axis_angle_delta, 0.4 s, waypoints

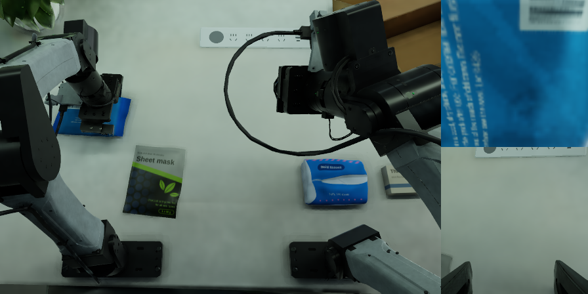R 272 -116 235, 54 22 -81, 11 -98 -19, 62. L 322 269 14, -2 -1 -100, 100 -7 -1, 93. Camera 2 2 717, 32 1 -95, 0 -100 -1

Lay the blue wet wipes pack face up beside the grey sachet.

right position: -2.6 5.9 -2.8; rotation: 0.95 -0.17 0.25 8.0; gripper: 6.1
left position: -0.2 -0.2 1.2; rotation: -0.54 0.20 -0.82 0.6; gripper: 5.3
